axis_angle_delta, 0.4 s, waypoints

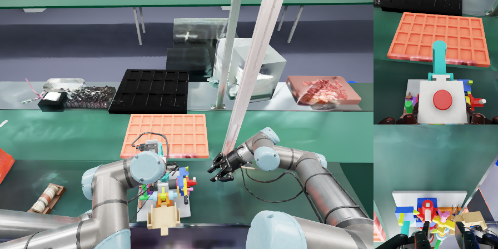R 388 -78 163, -20 68 -70, -97 -22 6, 41. L 330 140 294, 48 7 -87, 16 -99 0, 61. Camera -59 10 974, 68 4 -73, 5 -100 0

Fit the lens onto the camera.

right position: 0.0 0.0 0.0; rotation: 0.24 -0.85 0.48 0.1; gripper: 4.0
left position: 0.0 0.0 -0.7; rotation: 0.99 -0.09 -0.08 0.1; gripper: 2.1
